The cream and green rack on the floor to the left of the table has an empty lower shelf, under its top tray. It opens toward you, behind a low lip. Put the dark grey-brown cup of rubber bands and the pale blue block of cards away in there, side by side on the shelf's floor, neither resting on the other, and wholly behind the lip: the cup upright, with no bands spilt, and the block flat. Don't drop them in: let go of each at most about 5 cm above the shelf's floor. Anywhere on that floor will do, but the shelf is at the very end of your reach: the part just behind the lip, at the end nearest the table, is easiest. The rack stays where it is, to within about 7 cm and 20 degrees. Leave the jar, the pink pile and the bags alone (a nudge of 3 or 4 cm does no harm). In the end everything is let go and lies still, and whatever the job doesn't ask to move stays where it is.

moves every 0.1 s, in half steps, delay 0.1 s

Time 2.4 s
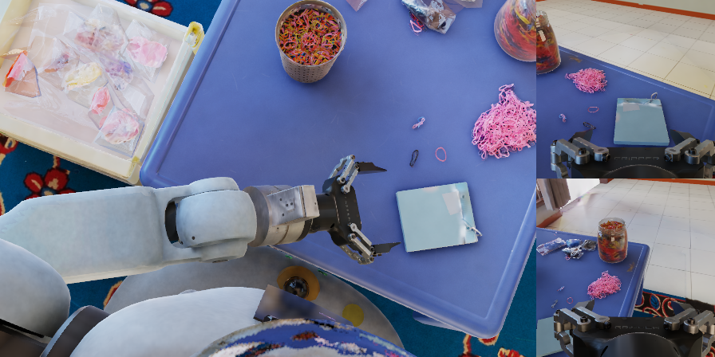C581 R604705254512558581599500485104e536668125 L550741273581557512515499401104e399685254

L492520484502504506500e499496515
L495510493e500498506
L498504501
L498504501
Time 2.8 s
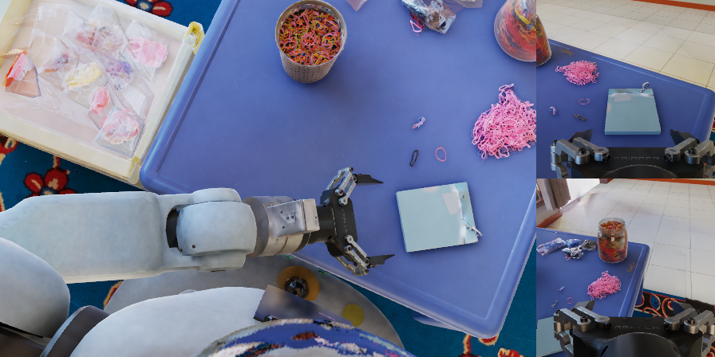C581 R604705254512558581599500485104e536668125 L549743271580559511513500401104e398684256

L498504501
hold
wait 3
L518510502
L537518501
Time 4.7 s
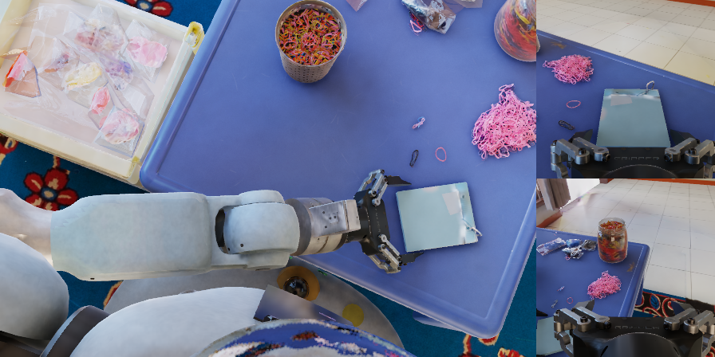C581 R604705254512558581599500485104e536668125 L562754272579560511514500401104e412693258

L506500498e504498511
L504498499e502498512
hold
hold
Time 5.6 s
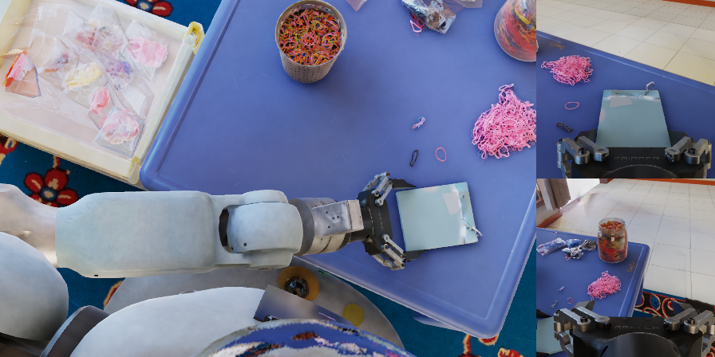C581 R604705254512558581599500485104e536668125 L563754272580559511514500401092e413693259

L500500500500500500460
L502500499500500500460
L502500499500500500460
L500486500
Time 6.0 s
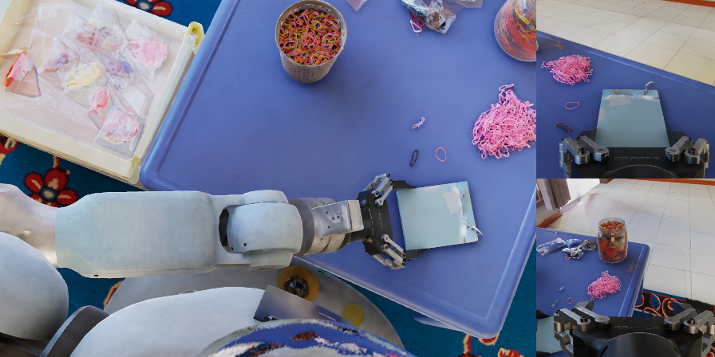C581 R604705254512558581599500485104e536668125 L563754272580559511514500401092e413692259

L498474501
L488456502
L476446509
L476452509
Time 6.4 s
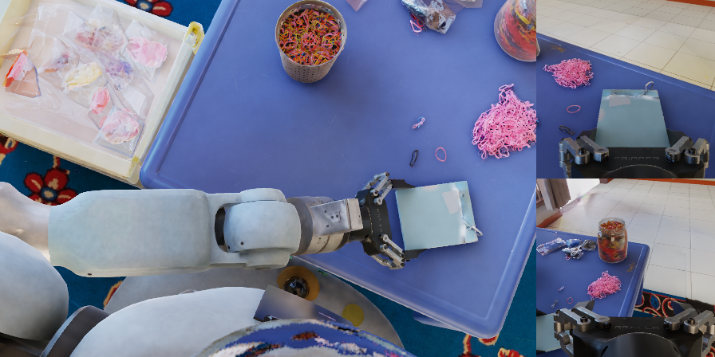C581 R604705254512558581599500485104e536668125 L560748272579560511514500401092e410691260

L481462505
L490478502e485486516
L496490501e493490515
L502494499
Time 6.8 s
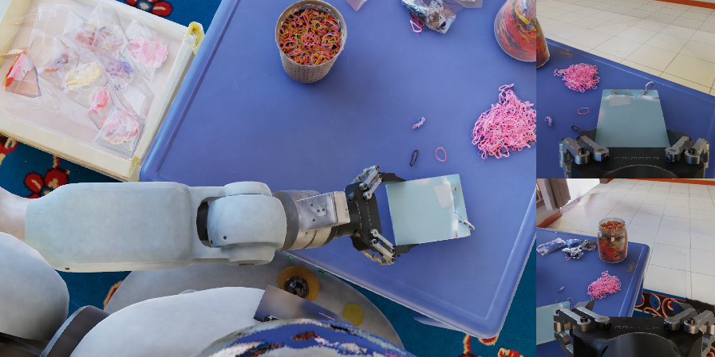C581 R604705254512558581599500485104e536668125 L557744273579560511514500401092e407688262

L504494499
L502494499
L502494499
L502494499
hold
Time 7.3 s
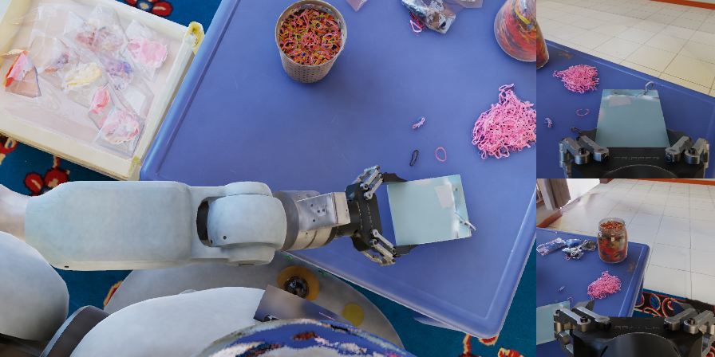C581 R604705254512558581599500485104e536668125 L557744273579560511514500401092e406688263

hold
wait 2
L479500506500496500490
L457500512501492502490
L438502512500488504490
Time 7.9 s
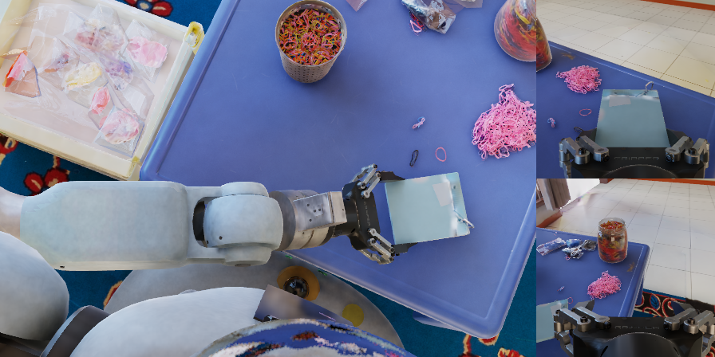C581 R604705254512558581599500485104e536668125 L553744274579560514517500401092e403686262

L435496514497486503490
L430496513497486503490e447458496
L431498515499486503490e449454500
L432498512499488503490
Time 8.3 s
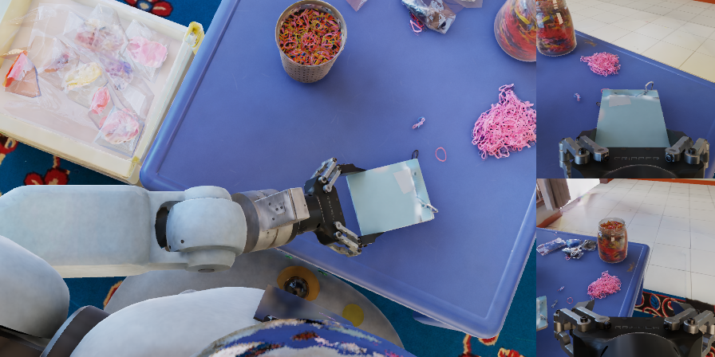C581 R604705254512558581599500485104e536668125 L540743279576562521527500404092e393678260

L431500509497488503490
L431498515498486505490
L431498515498486505490
L432496512499486503490
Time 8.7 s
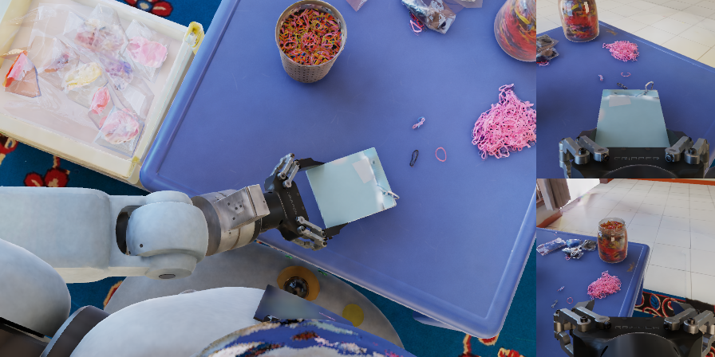C581 R604705254512558581599500485104e536668125 L526743281572564527536499407092e384669259

L428498514499486503490
L430500511498486505490
L428500514498486505490
L431498511497488503490
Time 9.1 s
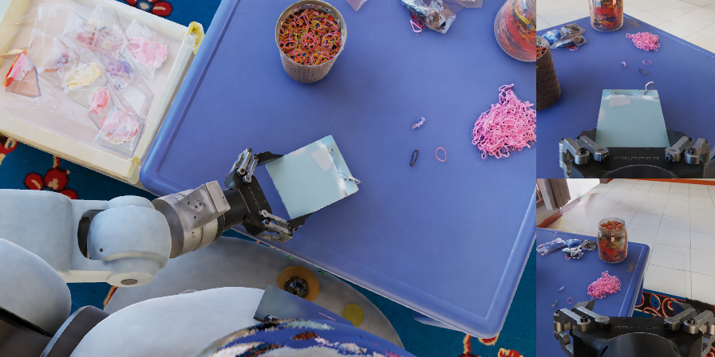C581 R604705254512558581599500485104e536668125 L512742285567566534546499411092e377658259

L428502512498488505490
L430502511500486504490
L429500509499486503490
L428502508497488503490
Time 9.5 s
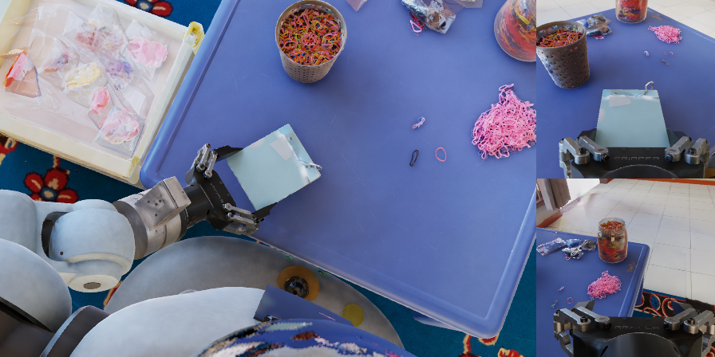C581 R604705254512558581599500485104e536668125 L498742287562568539554499416092e372646261

L429502509498488505490
L431502509497488503490
L430502507497488503490
L426504508498488505490
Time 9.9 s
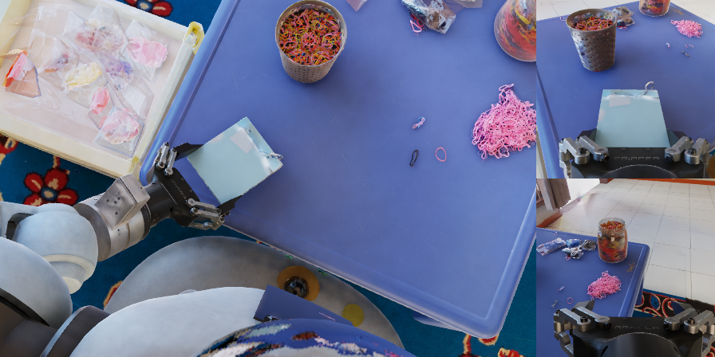C581 R604705254512558581599500485104e536668125 L483742290557570544562499421092e370633266

L427504506498486505490
L427506504497486503490
L426508502495488504490
L422510503496488506490
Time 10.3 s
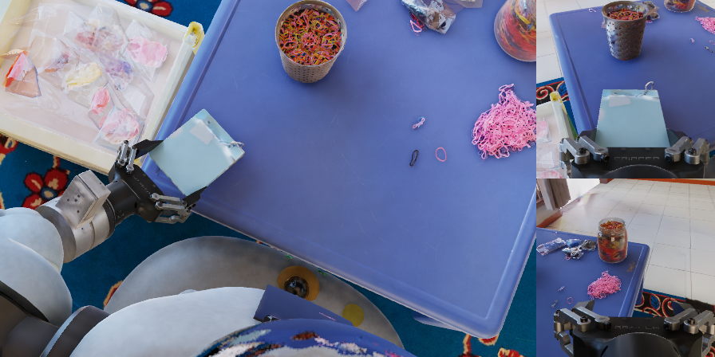C581 R604705254512558581599500485104e536668125 L470742292551572548569498428092e371623271

L423508505496488506490
L424508503496488506490
L423508505498488505490
L422508503497488503490
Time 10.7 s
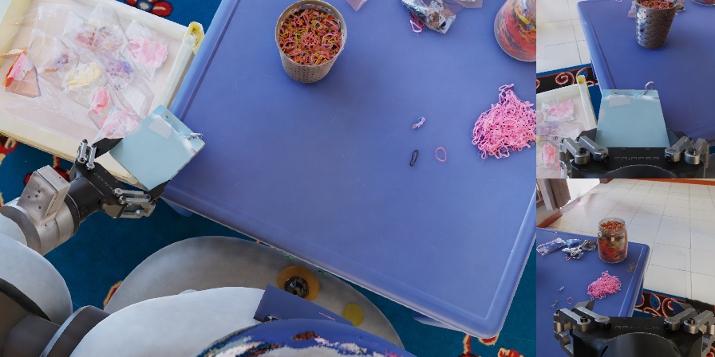C581 R604705254512558581599500485104e536668125 L456743294545574551576499435092e373614277

L420508504496488506490
L422510501496488506490
L425508500497488503490
L424514496495488504490
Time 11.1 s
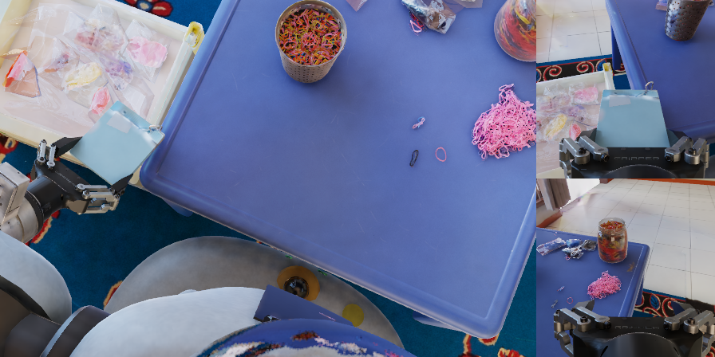C581 R604705254512558581599500485104e536668125 L441743295539575553582498443092e375608280

L423518494496488506490
L427524487498488505490
L428530480497488503490
L434536471495488504490
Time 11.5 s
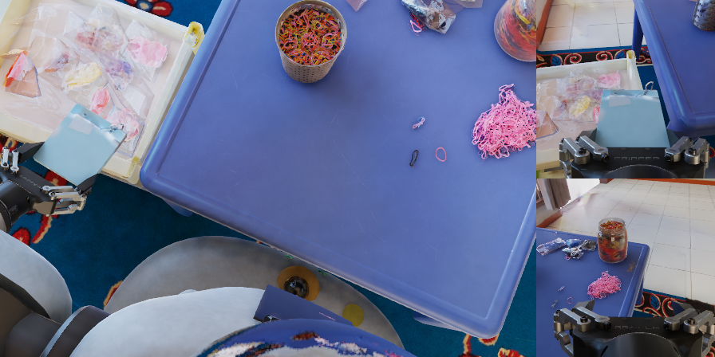C581 R604705254512558581599500485104e536668125 L427747294532577555587499451092e375608281

L439540467495490504490
L449544461495490504490
L452548458497492503490
L459552458496492501490
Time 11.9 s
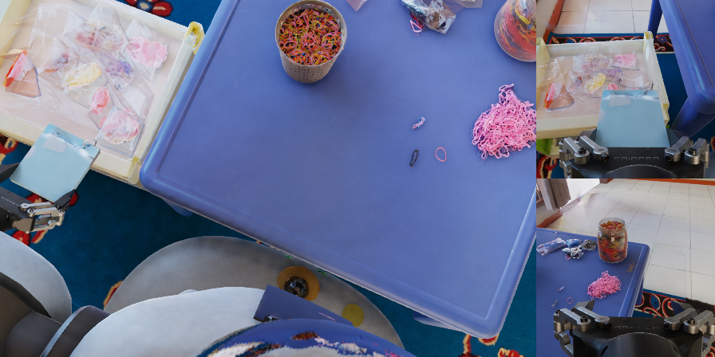C581 R604705254512558581599500485104e536668125 L417755287526579555590499457092e373615276

L461556457497492503490
L467558463499494503490
L470562466498494501490
L475566473
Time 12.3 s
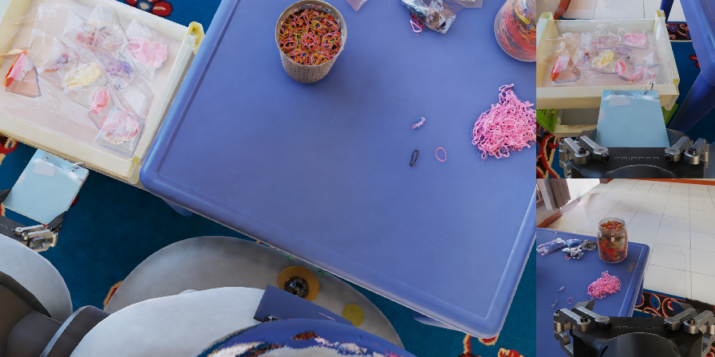C581 R604705254512558581599500485104e536668125 L412766280523580555592499462092e370625268

L480570480503498501490
L485572488
L489572493504498500490
L493572503e499560430
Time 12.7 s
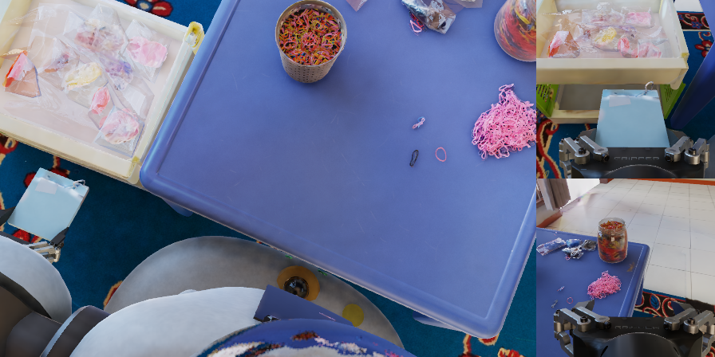C581 R604705254512558581599500485104e536668125 L409780276522580556593499464092e369637258

L497574503504500500490e504560424
L493570511506500500490
L493572511506500500490
L502568523506500500490
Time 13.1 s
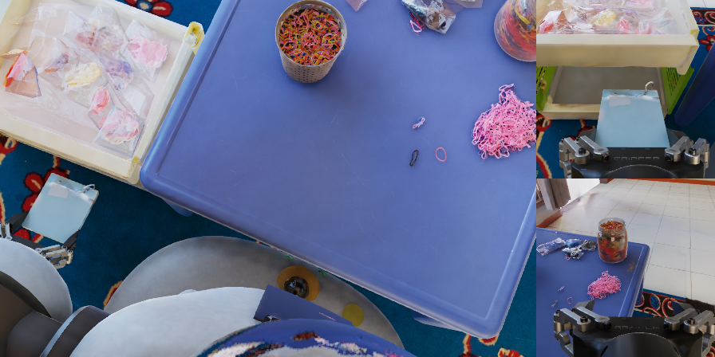C581 R604705254512558581599500485104e536668125 L411794277524577559593499464092e371649246

L507566530506500500490e526564443
L511562536506500500490e530562442
L507558542506498500490
L499534526
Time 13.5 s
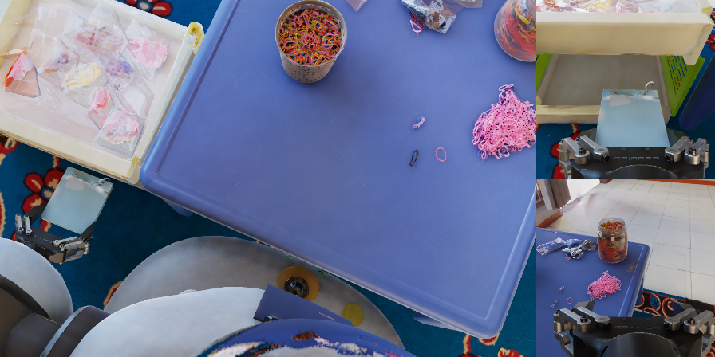C581 R604705254512558581599500485104e536668125 L414807282525575561593499463092e376661237

L503526531504500500490
L508530527504500500490e526536471
L513532529e528540466
L501518519
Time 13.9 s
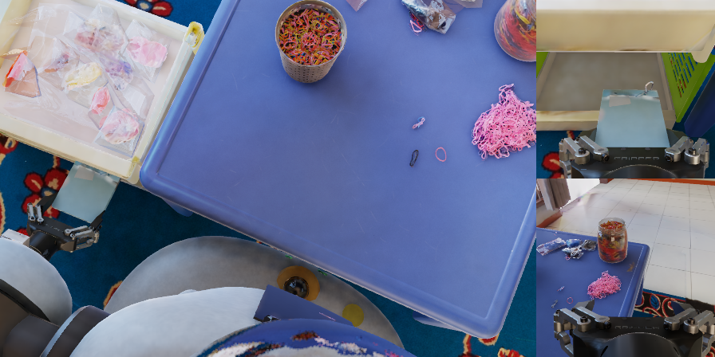C581 R604705254512558581599500485104e536668125 L418812288526573563593499463092e380667234

L494514513503500501490
L503516514
L506516515
L504514511502500499490e518520479
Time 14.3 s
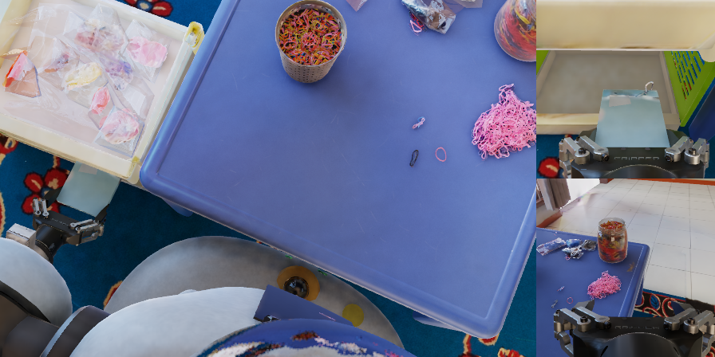C581 R604705254512558581599500485104e536668125 L418815291526572564593500463092e383671232

L503512507e517518472
L497512503
L495512504
L498512507503500501490
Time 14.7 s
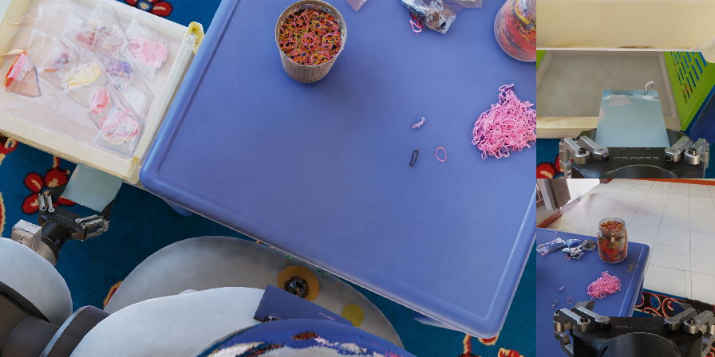C581 R604705254512558581599500485104e536668125 L419817293526572565593500463092e386674229

L502508506
L500506500
L497504499e505502485
Le503502486
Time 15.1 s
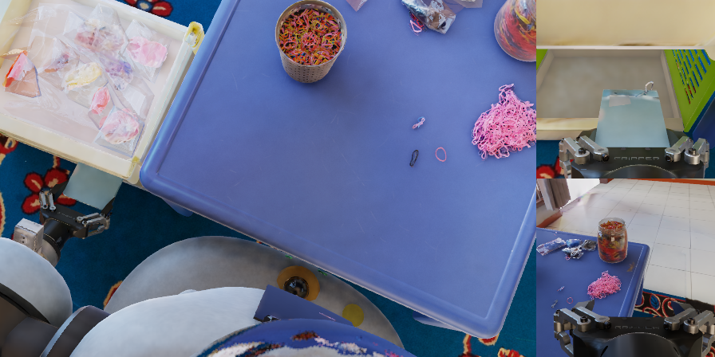C581 R604705254512558581599500485104e536668125 L420817295526570566593500463092e387676229

L494502496
L493502494
L496502495
hold
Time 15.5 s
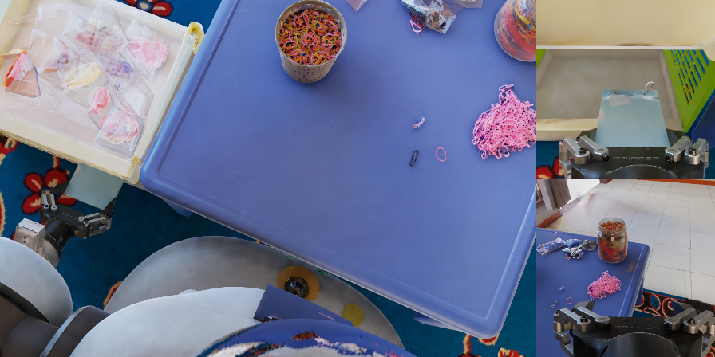C581 R604705254512558581599500485104e536668125 L419818294526571566593500463092e387676228

hold
hold
hold
hold
